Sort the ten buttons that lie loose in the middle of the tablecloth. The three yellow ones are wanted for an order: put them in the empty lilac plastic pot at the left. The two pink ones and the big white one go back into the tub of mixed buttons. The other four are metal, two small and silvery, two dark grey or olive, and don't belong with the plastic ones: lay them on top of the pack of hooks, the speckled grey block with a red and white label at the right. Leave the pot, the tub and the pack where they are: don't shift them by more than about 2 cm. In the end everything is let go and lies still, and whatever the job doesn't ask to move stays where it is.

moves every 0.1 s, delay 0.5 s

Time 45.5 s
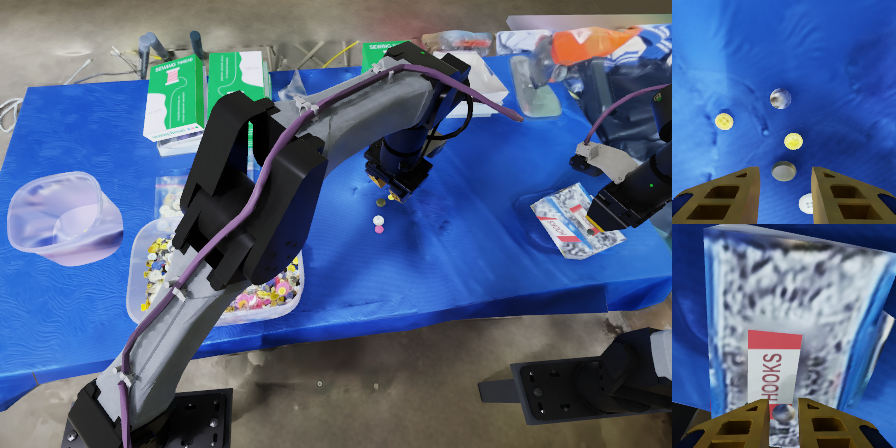C565 R609628314499600498586502551010 L526636333506600506572500430023

L507516502
L506516501
L507515502
L506516501
L507514502
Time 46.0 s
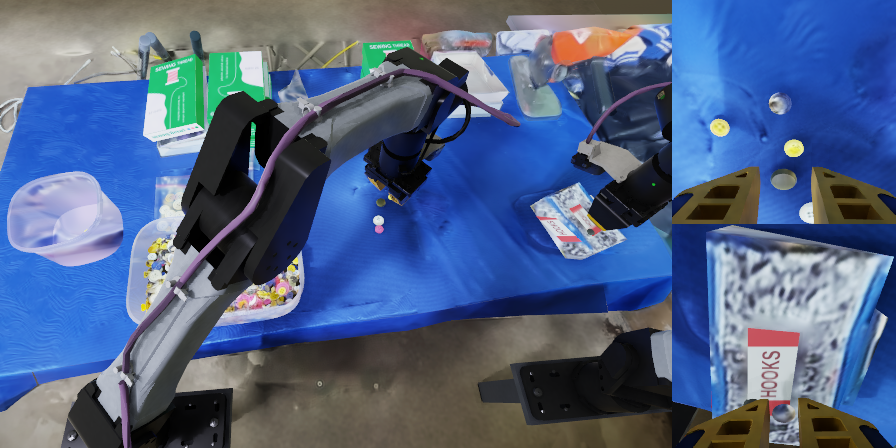C565 R609627314499600498586502551010 L526638333506600506572500430023

L506514501
L507512502
L507511502
L506511501
L506511501
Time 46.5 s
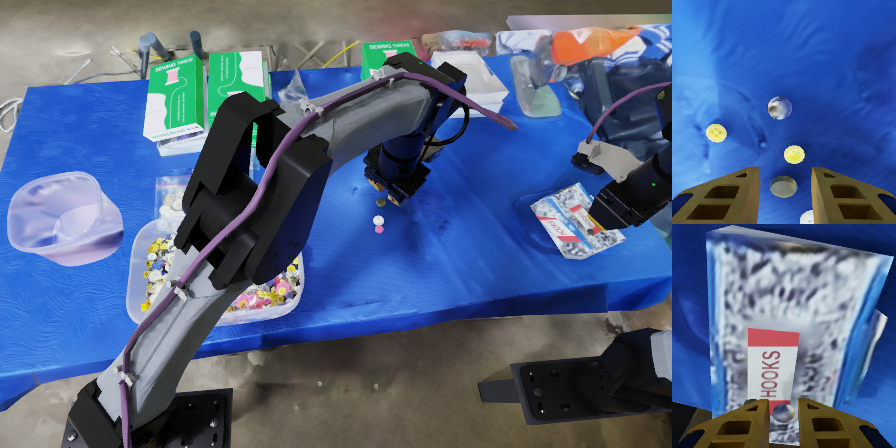C565 R609627314499600498586502551010 L526639333506600505572500430023

L505510501
L504508501
L502504501
L501502501
L501502501
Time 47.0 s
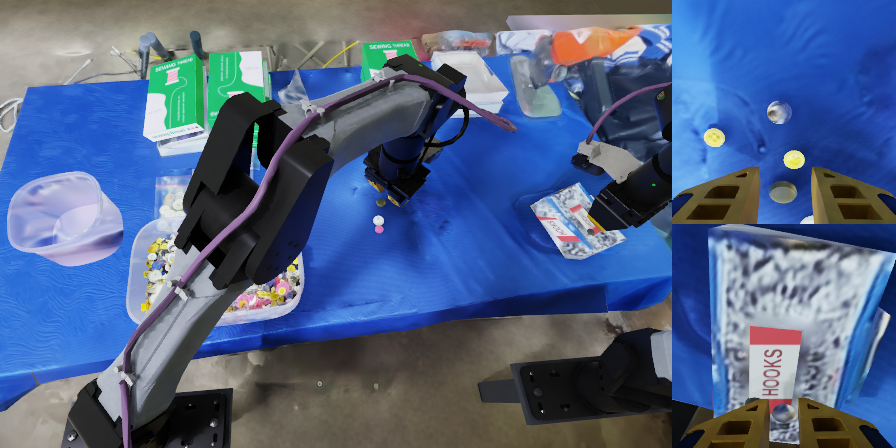C565 R609627314499600498586503551010 L527641333506600506572500431023

L502502501
L501502501
L501502501
L502502501
L501502501
L501502501
L501502501
L501502501
R501500501500500500514 L501501501500500499483
R501500501500500500506 L500500501500501499483
L499500499500500500493
L498500498
L498500498
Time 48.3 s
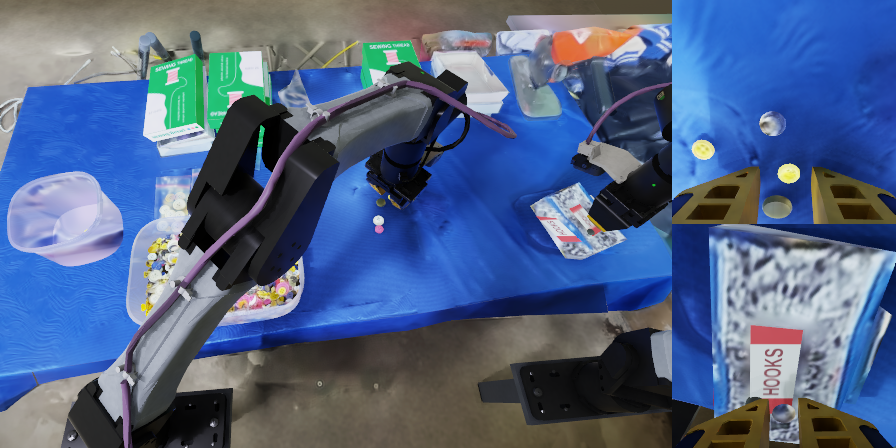C565 R609627314498600498586503551010 L527642333506600507572500431023

L497500498
L498500498
L498500498
L497500498
L498500498
